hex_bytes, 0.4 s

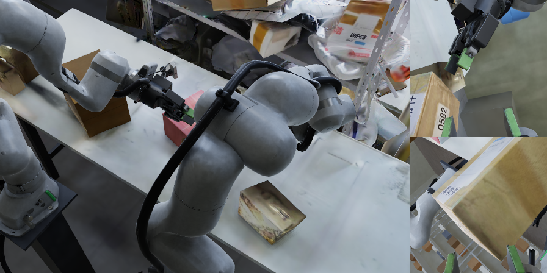R 108 1047 762, -90 43 -11, 42 76 -50, 51. L -36 982 823, 85 21 -48, 8 -96 -26, 51. Camera 1260, 0 79 61, 100 0 0

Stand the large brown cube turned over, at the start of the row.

8748B68279386245246BC5D778373E69F8CF67D69F
